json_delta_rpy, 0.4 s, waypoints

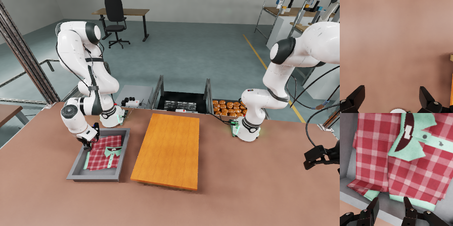R 309 -520 110, -13 -15 -98, 86 47 -19, 44. L 530 493 475, -8 1 -100, -10 -100 0, 90. Camera 825 57 937, -73 -9 -68, -13 99 0

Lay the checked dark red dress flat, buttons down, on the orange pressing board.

{"right": {"position": {"x": -18.9, "y": -11.6, "z": -81.5}, "rotation": {"roll": -0.1, "pitch": 0.1, "yaw": 2.8}, "grip": 0.36}}
